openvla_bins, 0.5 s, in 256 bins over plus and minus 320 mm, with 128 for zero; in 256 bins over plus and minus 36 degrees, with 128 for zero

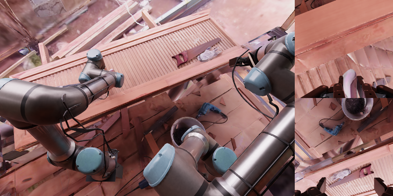R 418 -146 733, 5 -1 100, -100 -2 5, 88. L -273 -77 1130, 1 48 88, -100 5 -1, 28. Camera 1491, -2 -48 -88

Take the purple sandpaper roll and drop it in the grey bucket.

128 128 128 128 128 128 255 170 110 123 133 168 191 0
